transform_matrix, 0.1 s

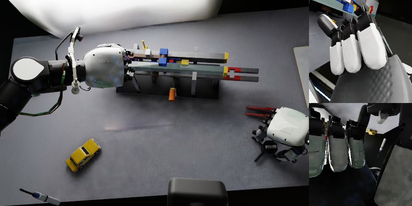R 262 -222 48, -60 48 -64, -64 -77 1, 50, tips 47 111 71, 50 37 77, 23 76 8, 36 74 -7, 49 74 -22. L 427 221 211, 12 -5 -99, 10 -99 6, 26, tips 27 -105 64, 26 -54 66, 13 -81 2, 28 -79 -10, 44 -78 -23. Camera 142 22 852, 28 12 -95, 7 -99 -11
right matrix: 0.491 -0.636 -0.595 0.262 -0.414 -0.772 0.483 -0.222 -0.767 0.009 -0.642 0.048; gripper: 0.050; thumb: 0.047 0.111 0.071; index: 0.050 0.037 0.077; middle: 0.023 0.076 0.008; ring: 0.036 0.074 -0.007; little: 0.049 0.074 -0.022
left matrix: 0.988 0.098 0.117 0.427 0.104 -0.993 -0.046 0.221 0.112 0.057 -0.992 0.211; gripper: 0.026; thumb: 0.027 -0.105 0.064; index: 0.026 -0.054 0.066; middle: 0.013 -0.081 0.002; ring: 0.028 -0.079 -0.010; little: 0.044 -0.078 -0.023

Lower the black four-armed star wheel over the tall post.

right matrix: 0.487 -0.644 -0.590 0.261 -0.419 -0.765 0.489 -0.221 -0.766 0.009 -0.643 0.045; gripper: 0.010; thumb: 0.048 0.105 0.070; index: 0.050 0.042 0.075
left matrix: 0.988 0.098 0.117 0.427 0.103 -0.994 -0.046 0.221 0.112 0.057 -0.992 0.211; gripper: 0.032; thumb: 0.027 -0.104 0.063
